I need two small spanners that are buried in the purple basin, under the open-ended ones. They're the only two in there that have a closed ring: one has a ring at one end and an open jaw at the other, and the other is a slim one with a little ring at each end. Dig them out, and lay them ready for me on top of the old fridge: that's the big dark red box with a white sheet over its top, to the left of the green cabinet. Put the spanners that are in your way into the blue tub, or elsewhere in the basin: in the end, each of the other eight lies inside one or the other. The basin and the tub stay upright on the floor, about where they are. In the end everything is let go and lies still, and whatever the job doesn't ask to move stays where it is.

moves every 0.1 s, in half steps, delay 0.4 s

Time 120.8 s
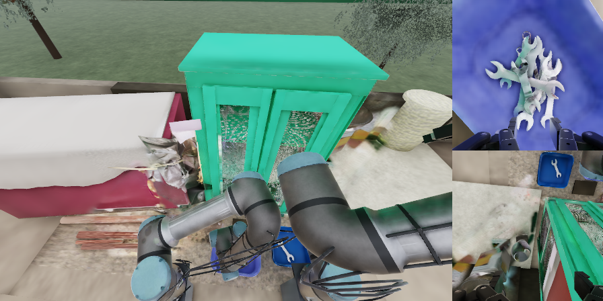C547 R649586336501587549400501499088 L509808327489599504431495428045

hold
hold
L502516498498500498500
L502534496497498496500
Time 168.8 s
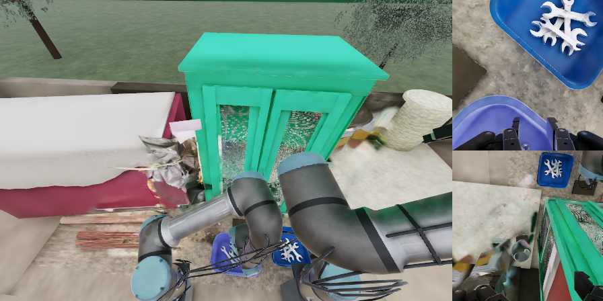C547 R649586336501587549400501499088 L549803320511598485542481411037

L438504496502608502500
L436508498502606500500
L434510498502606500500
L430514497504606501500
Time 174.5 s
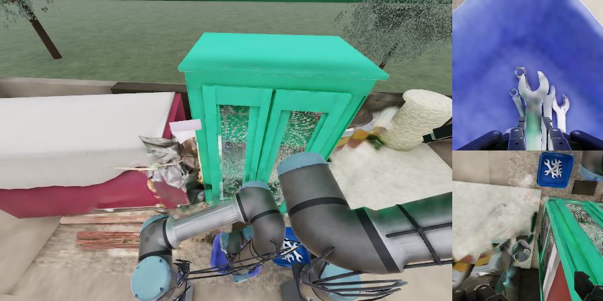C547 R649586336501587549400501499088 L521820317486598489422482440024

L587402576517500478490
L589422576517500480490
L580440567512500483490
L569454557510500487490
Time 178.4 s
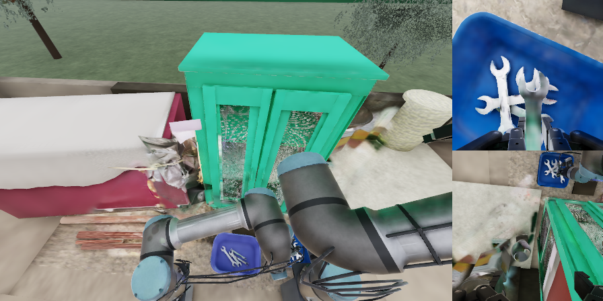C547 R649586336501587549400501499088 L595819327521598501410520461024

L498508498500500502507
L498506498
hold
hold
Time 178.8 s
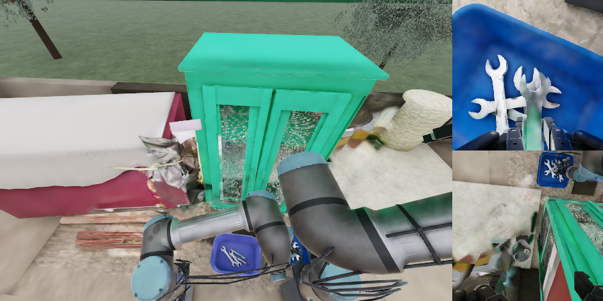C547 R649586336501587549400501499088 L596822327521598501410520461037

hold
hold
hold
hold
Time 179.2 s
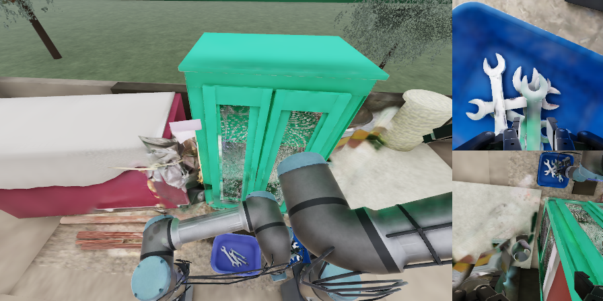C547 R649586336501587549400501499088 L596823326520598501410519461037

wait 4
L496478501
L490460501
L472434498
L456416498
L422410498500500498494
L394410496500500498494
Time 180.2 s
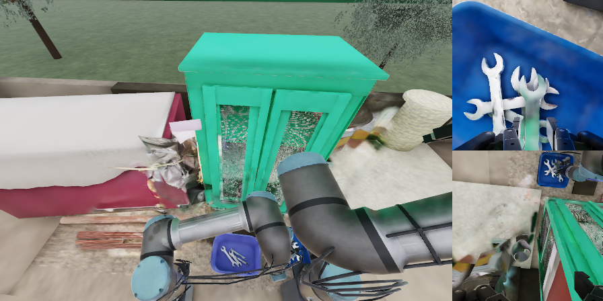C547 R649586336501587549400501499088 L595821326520598501410519461037

L360422494500500500494
L334434491500498502490
L316450486499492506500
L306462485499488510500
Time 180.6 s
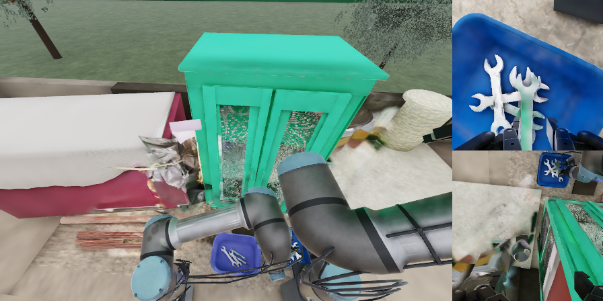C547 R649586336501587549400501499088 L589812326520598501410519461037

L301474482498482514500
L297482482498478518500
L297492478497474520500
L295498476497472522500
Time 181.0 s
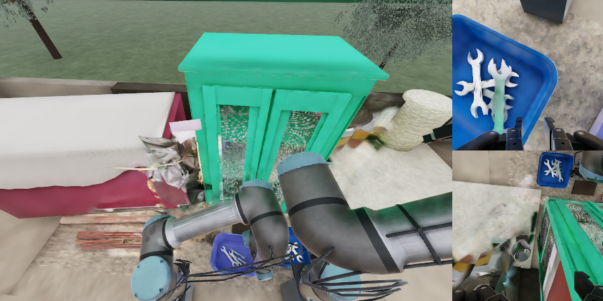C547 R649586336501587549400501499088 L565804324518598501411517459027

L303504477495472522500
L311508478495474520500
L331518480496478518500
L351524483496482514500
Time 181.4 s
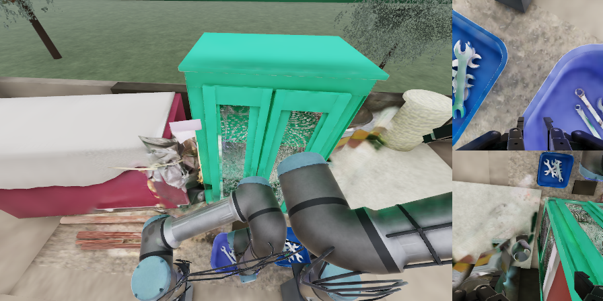C547 R649586336501587549400501499088 L541803322510599502414510450027

L381528487496486512500
L405528490497488508500
L434522494499492506500
L458516495
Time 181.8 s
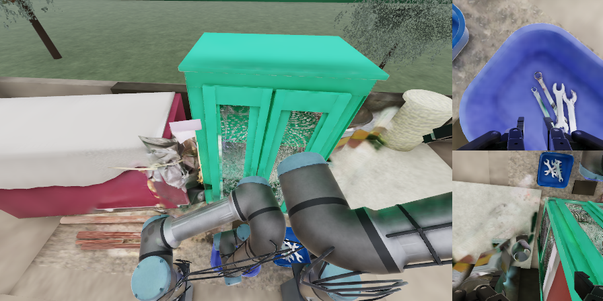C547 R649586336501587549400501499088 L522804320504600501419504442027

L476510497
L488506498
L492504499
L496502499
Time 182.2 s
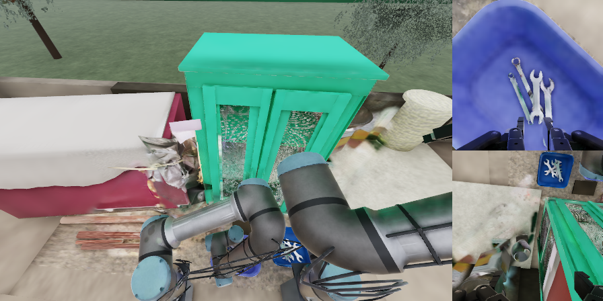C547 R649586336501587549400501499088 L512807319501600500421501438027

L496502499
hold
hold
hold
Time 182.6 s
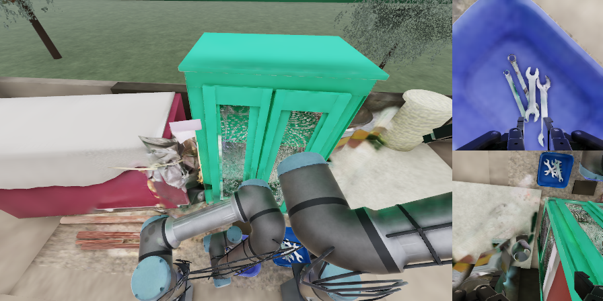C547 R649586336501587549400501499088 L511807318500600500422500438027

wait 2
L498516502500500498515
L495530505502500496515
L493550509503500494515
L490566513505500493514
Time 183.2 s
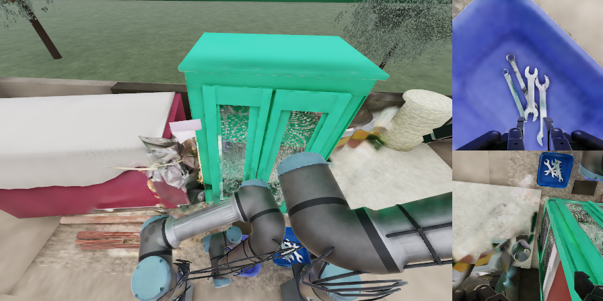C547 R649586336501587549400501499088 L510808318500600500422500438027

L488576513507500491500
L488584513507500491500
L491582511505500493500
L493578511505500495500
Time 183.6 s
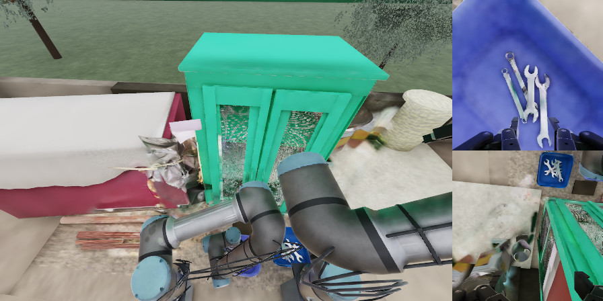C547 R649586336501587549400501499088 L509812319501600501422502438042

L497568508
L499558506
L501546504
L501536504
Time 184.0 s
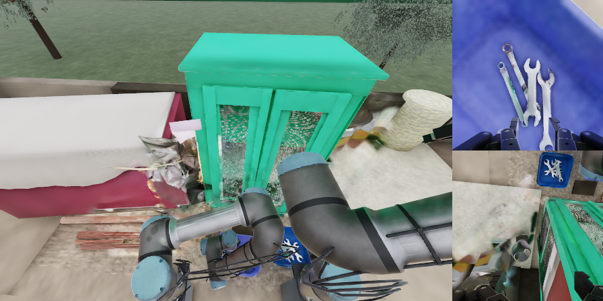C547 R649586336501587549400501499088 L508822320505600504422506438042

L501524504
L502516502
L502510502500500500460
L502506502500500500460
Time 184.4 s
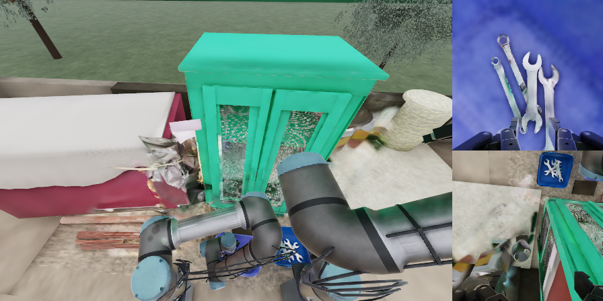C547 R649586336501587549400501499088 L508829321505600505422507438042

L502502502500500500460
hold
L500500500500500500472
L500500500500500500472
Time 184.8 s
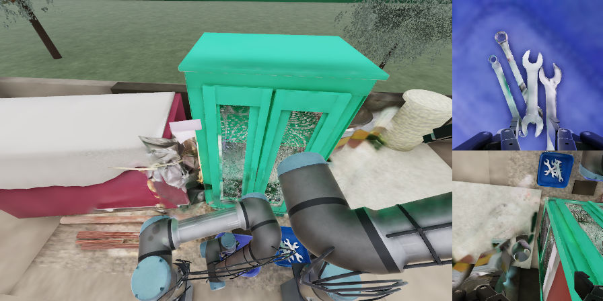C547 R649586336501587549400501499088 L508830321506600505422507438035

L500500500500500500472
hold
L500490500
L500478500
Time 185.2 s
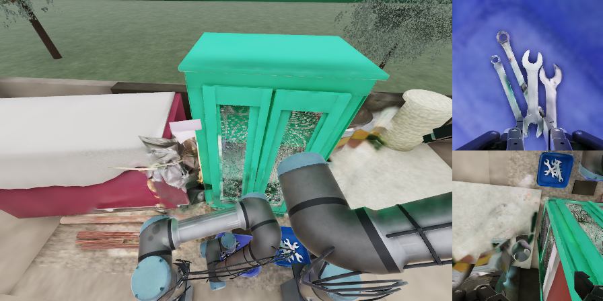C547 R649586336501587549400501499088 L508830321506600505422508438028

L500456500
L502436500
L502410500
L500392500
L503376506500498500490
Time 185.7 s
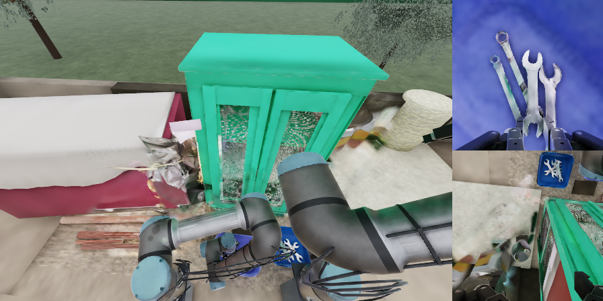C547 R649586336501587549400501499088 L508829321506600505422507438028

L506366513500494500490
L509380523498472502490
L512398532495450505490
L515420540493432505490
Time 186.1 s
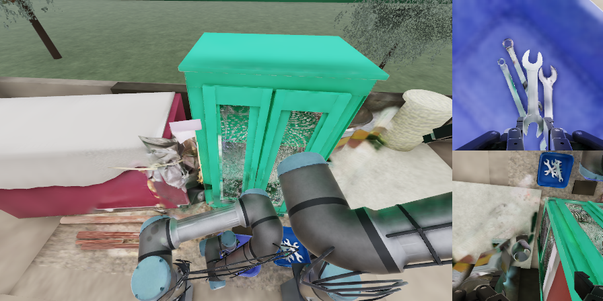C547 R649586336501587549400501499088 L508818321506600505422507438028

L518438545491418507490
L520454547491422505490
L522464549491430505490
L517476537494450503490
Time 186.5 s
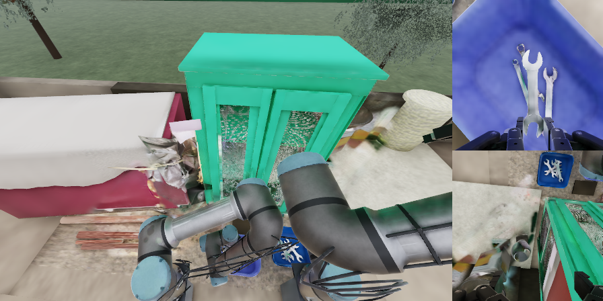C547 R649586336501587549400501499088 L509804324504600504430506428028

L513484526496468501490
L508490515498482500490
L505494509498490500490
L505496505
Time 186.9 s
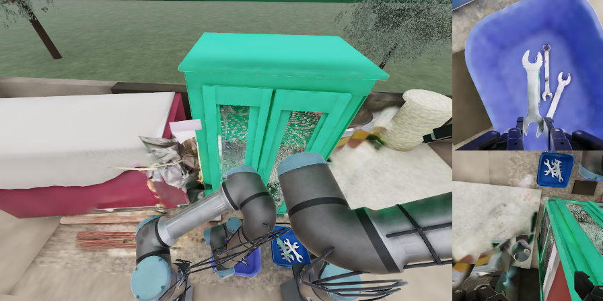C547 R649586336501587549400501499088 L511799330500600501456501410028

L504496502
L504498501
hold
hold
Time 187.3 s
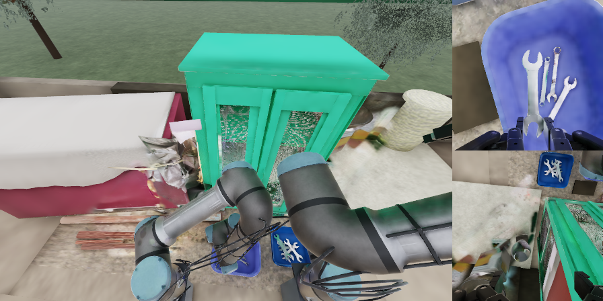C547 R649586336501587549400501499088 L512798331500600500463500407028

hold
hold
hold
L520500503
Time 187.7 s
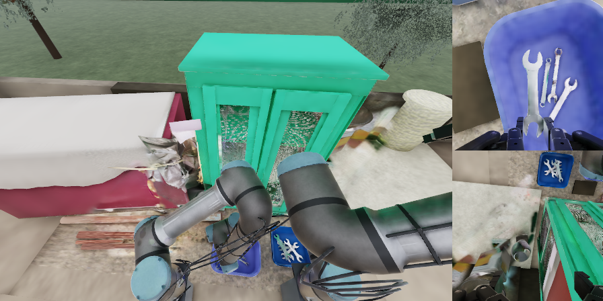C547 R649586336501587549400501499088 L512798332500600500464500407028

L538502505
L568504507498502500490
L593506510
L624506512494500499490
L647508515492500499490
L671510516490500499490
L687510518488500500490
L699514520488500500490
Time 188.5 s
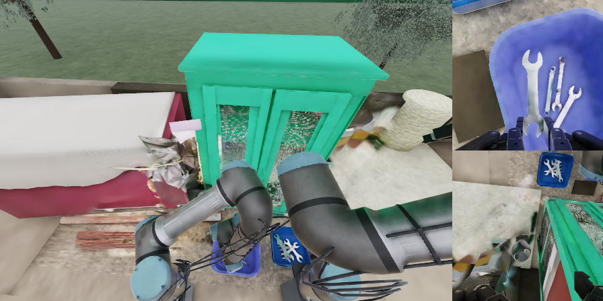C547 R649586336501587549400501499088 L523799333500600499463499407028

L705516520488500500490
L703524520488500500490
L703530520488500500490
L693540519490500501490
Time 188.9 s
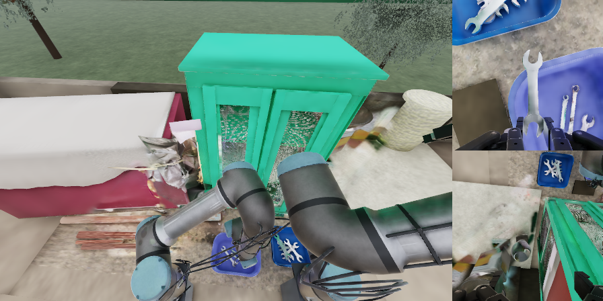C547 R649586336501587549400501499088 L545800335501600494463495407028

L683548519492500501490
L655568516
L630586511
L592596506
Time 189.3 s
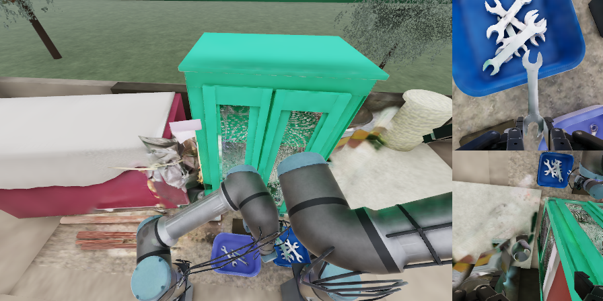C547 R649586336501587549400501499088 L567803337501599490463491408028

L562602502
L536590499
L518578498
L508554499500500500514
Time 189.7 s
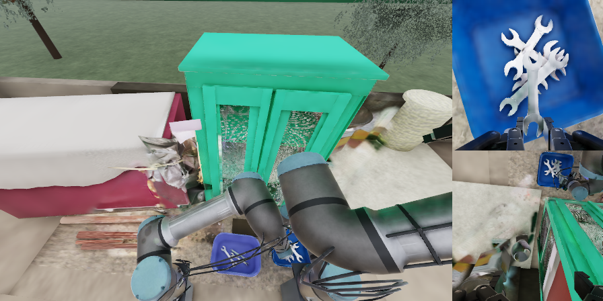C547 R649586336501587549400501499088 L587812339501599488463489408028

L502536498500500500511
L500520498500500500511
L498512500500500500511
L496508499500500500506
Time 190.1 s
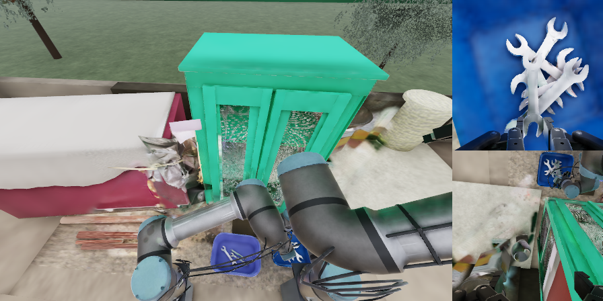C547 R649586336501587549400501499088 L591821339501599488463489408028

L496506499
hold
hold
hold
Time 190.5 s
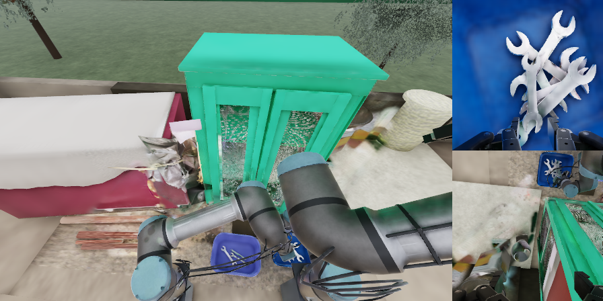C547 R649586336501587549400501499088 L591823339501599488463489408039

hold
hold
hold
hold
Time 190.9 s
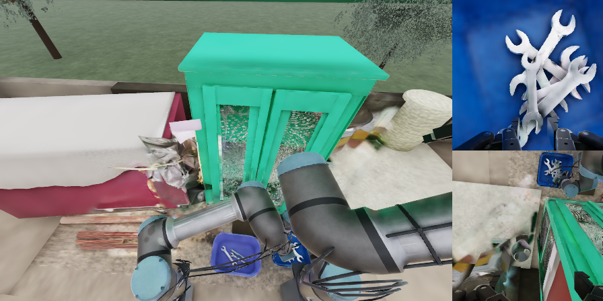C547 R649586336501587549400501499088 L590824339501599488463489408039

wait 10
L500480502
L498460504
L481432506
L465410506
L433406503500500500491
L404408498500500500491
L369422487502500500491
L342436478
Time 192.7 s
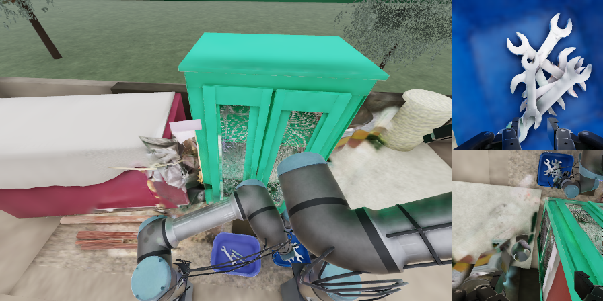C547 R649586336501587549400501499088 L589816340501599488463489408039

L327452454504504501500
L321464433508508501500
L329476403510512499500
L340486379512514500500
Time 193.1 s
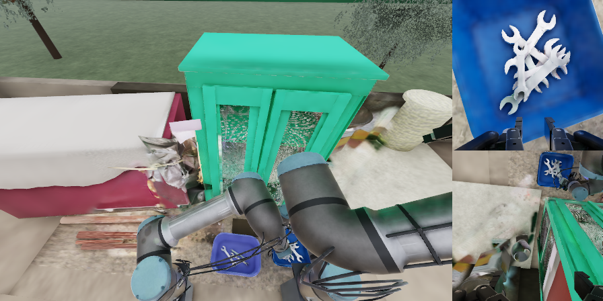C547 R649586336501587549400501499088 L577807339501599488463489408030

L354496366514514498500
L367504360514514498500
L381512378512512498500
L388522395510510497500
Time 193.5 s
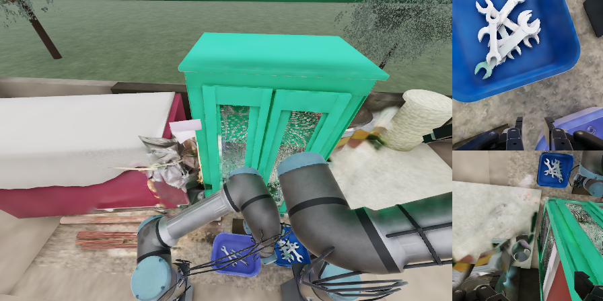C547 R649586336501587549400501499088 L556803330500600491460492409030

L403528425508508499500
L416530449506506499500
L441524470
L462516485
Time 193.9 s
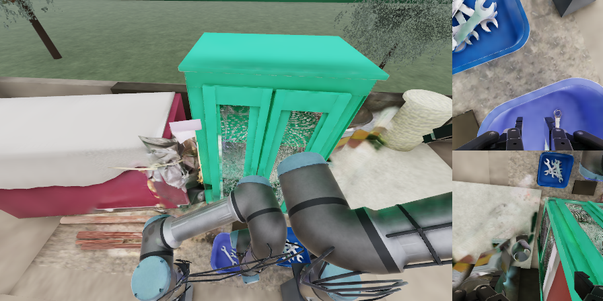C547 R649586336501587549400501499088 L541804314501600497455498411030

L477510491
L486506496
L490504497
L494504499
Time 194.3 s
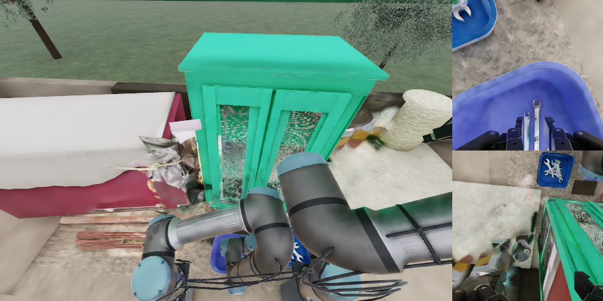C547 R649586336501587549400501499088 L533807308502600499452500412030

L494504499
L496502499
hold
hold
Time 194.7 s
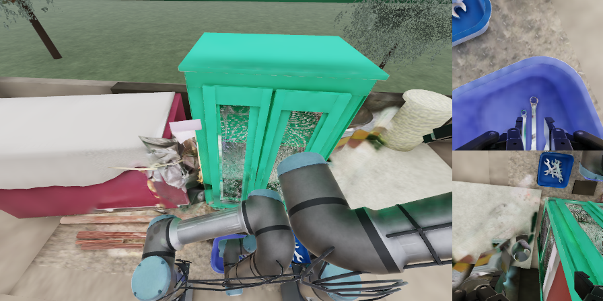C547 R649586336501587549400501499088 L531807308502600499452500412030

hold
hold
hold
L504516499
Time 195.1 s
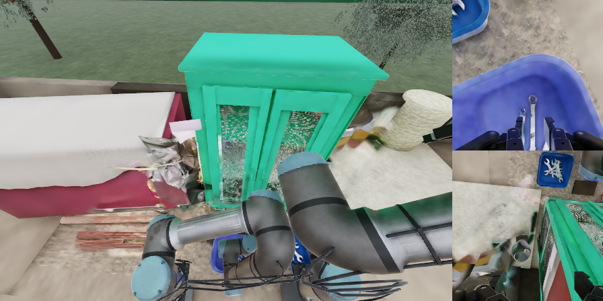C547 R649586336501587549400501499088 L531808308502600499452500412030

L508532497
L513552496500500502500
L515568492
L517580492502500502500
L515586492
L513584494
L511580495
L508570497
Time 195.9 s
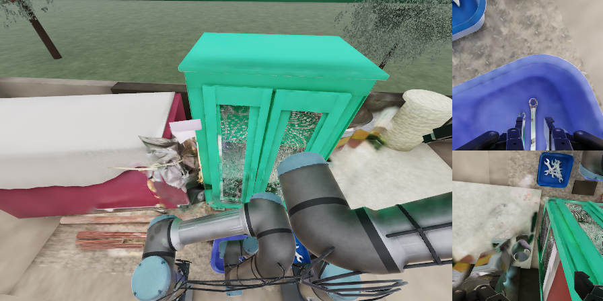C547 R649586336501587549400501499088 L532814307501600499452500412030

L506562497
L504548499
L502538498
L502526500
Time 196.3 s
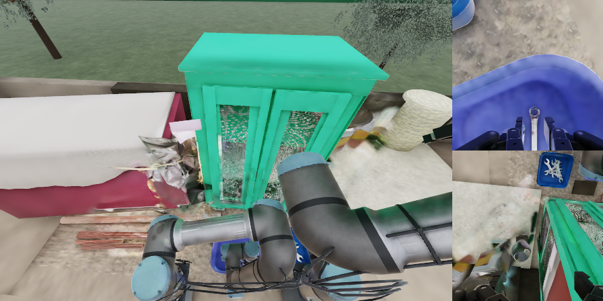C547 R649586336501587549400501499088 L533824306500600500452500412030

L502516500
L502510500500500502470
L502506500500500502470
L500504500500500502470
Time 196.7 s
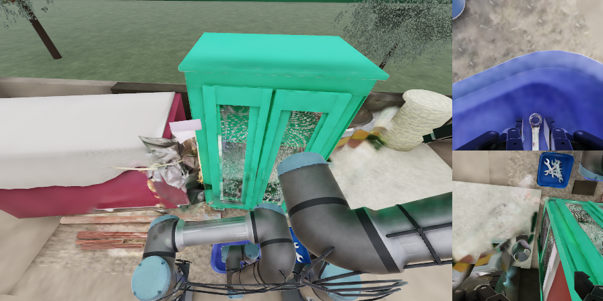C547 R649586336501587549400501499088 L534830306500600500452500412030

hold
L500500500500500500484
L500500500500500500484
L500500500500500500484
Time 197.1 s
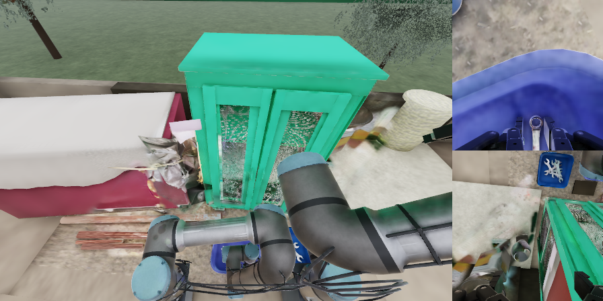C547 R649586336501587549400501499088 L534831306500600500452500412017

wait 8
L500488500
L500476500
L500452500
L502430500
L500400500
L500378500
L488364498500490498490
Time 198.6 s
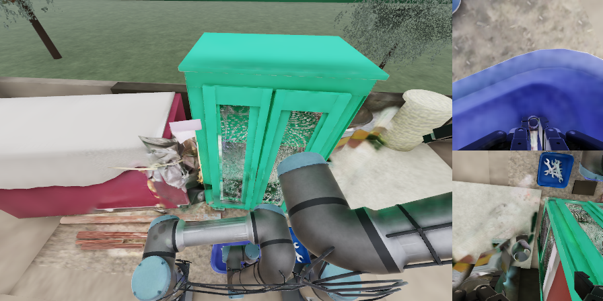C547 R649586336501587549400501499088 L534829306499600500452500412017

L476356499500480498490
L460370497500458498490
L450386498500438500490
L440408496500422500490
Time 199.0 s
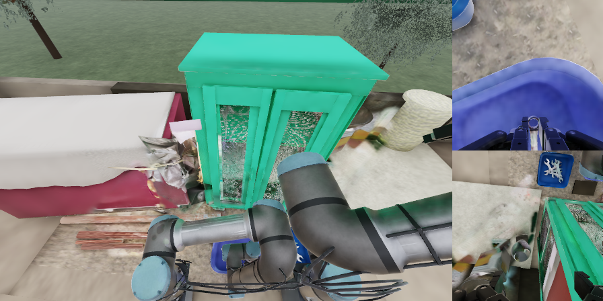C547 R649586336501587549400501499088 L533816306500600500453500412017

L434426498500410500490
L428440497500406500490
L424448496500406498490
L428456497500418498490
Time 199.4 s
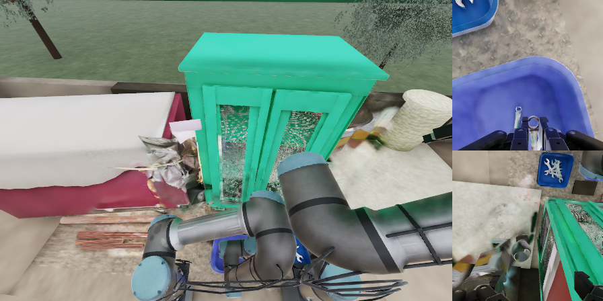C547 R649586336501587549400501499088 L528802306499600500474500403017

L434462496500432498490
L452472498500454498490
L470480498500472500490
L484488500500484500490
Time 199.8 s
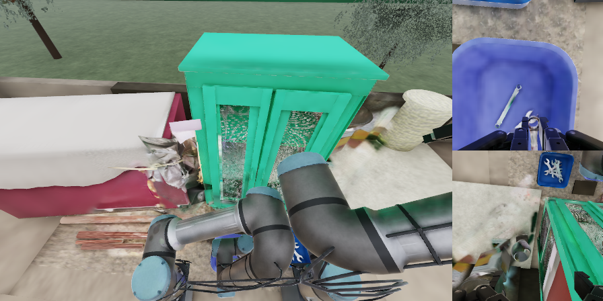C547 R649586336501587549400501499088 L519796305500600500512500401017

L494492499500492500490
L498494500
L500496500
hold
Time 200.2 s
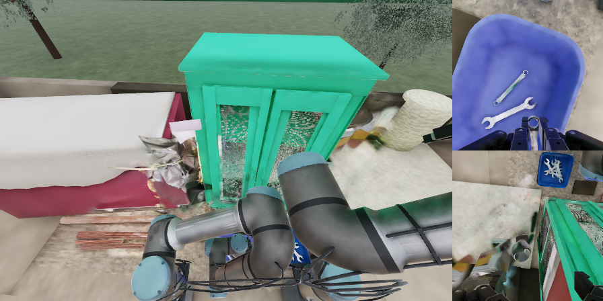C547 R649586336501587549400501499088 L514794305499600500527500404017

hold
hold
hold
hold
